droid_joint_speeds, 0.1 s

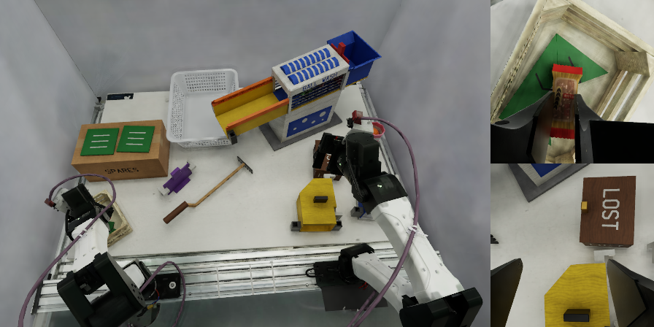R joints 11 52 50 -32 9 20, 285 -262 216, 84 0 -54, -12 -97 -20, 84. L joints 32 63 28 -15 -10 -28, 217 459 47, 43 49 -76, 86 -48 18, 20. Camera -141 10 932, 51 -3 -86, -7 -100 -1

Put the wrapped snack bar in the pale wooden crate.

[0.00, 0.00, 0.00, 0.00, 0.00, 0.00, 0.00, 0.00, 0.00, 0.00, 0.00, 0.00, 0.00, 0.81]
